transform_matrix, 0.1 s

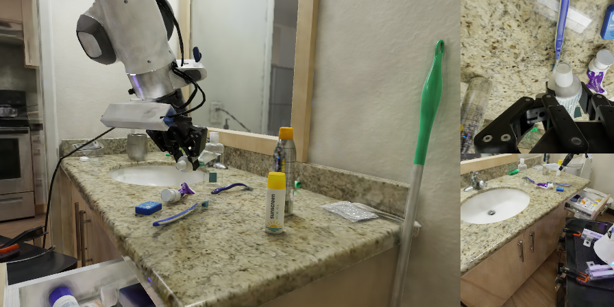R 269 -514 116, 50 -5 -86, 10 99 0, 33. Camera -278 -844 235, 91 39 -15, 40 -92 3
matrix: -0.859 0.102 0.501 0.269 0.090 0.995 -0.049 -0.514 -0.504 0.003 -0.864 0.116; gripper: 0.033

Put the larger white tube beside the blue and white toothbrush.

matrix: -0.853 0.168 0.494 0.266 0.143 0.986 -0.088 -0.558 -0.502 -0.005 -0.865 0.092; gripper: 0.000
